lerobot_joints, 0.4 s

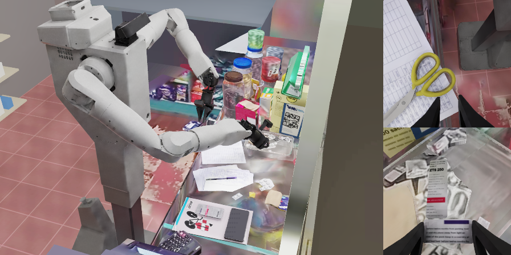R joints -58 0 85 59 -72 -32 -10, 645 322 32, 39 59 -71, 78 -62 -9, 51. L joints 58 93 -90 -126 23 12 49, 318 299 105, -3 -50 -87, -100 7 -1, 19. Torso joints -36. Base. Head 0 59. Camera 933 -1383 1284, -31 77 -56, 93 37 0
{"right_j1.pos": -58.1, "right_j2.pos": 0.0, "right_j3.pos": 85.0, "right_j4.pos": 59.3, "right_j5.pos": -71.7, "right_j6.pos": -32.1, "right_j7.pos": -10.2, "right_grip.pos": 57, "left_j1.pos": 57.8, "left_j2.pos": 93.0, "left_j3.pos": -90.2, "left_j4.pos": -126.5, "left_j5.pos": 22.8, "left_j6.pos": 12.2, "left_j7.pos": 48.9, "left_grip.pos": 21, "t1.pos": -36.2, "forward.pos": 0.0, "left.pos": 0.0, "turn_left.pos": 0.0, "pan.pos": 0.0, "tilt.pos": 59.2}

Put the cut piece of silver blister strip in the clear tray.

{"right_j1.pos": -57.9, "right_j2.pos": 0.1, "right_j3.pos": 85.1, "right_j4.pos": 59.2, "right_j5.pos": -71.6, "right_j6.pos": -31.9, "right_j7.pos": -10.1, "right_grip.pos": 69, "left_j1.pos": 57.8, "left_j2.pos": 93.0, "left_j3.pos": -90.2, "left_j4.pos": -126.5, "left_j5.pos": 22.8, "left_j6.pos": 12.2, "left_j7.pos": 48.9, "left_grip.pos": 23, "t1.pos": -36.2, "forward.pos": 0.0, "left.pos": 0.0, "turn_left.pos": 0.0, "pan.pos": 0.0, "tilt.pos": 59.2}
